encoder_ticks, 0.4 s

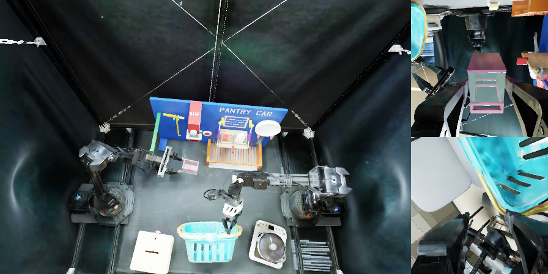R joints -6 3 13 51 74 10, -129 -79 221, -73 15 -67, 56 -44 -71, 44. L joints 57 13 54 -106 73 -23, 157 121 141, -21 -97 -14, 98 -21 0, 44. Camera -231 66 1244, 45 -4 -89, 1 -100 5
1982,2082,2201,2629,2889,2158,44,2696,2196,2657,837,2876,1784,44

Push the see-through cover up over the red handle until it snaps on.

1947,2201,2089,2686,2977,1994,44,2708,2233,2606,759,2839,1779,0
